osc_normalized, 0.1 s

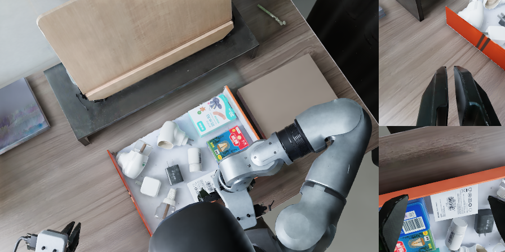R 124 -84 83, -14 15 -98, 21 97 12, 80. L 204 210 114, 60 -56 -58, -68 -74 2, 7. Camera 90 13 975, 22 -11 -97, -46 -89 0

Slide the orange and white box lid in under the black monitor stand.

[-0.013, 0.007, -0.007, -0.018, 0.018, 0.036, -1.00, 0.000, 0.000, 0.000, 0.000, 0.000, 0.000, 0.84]
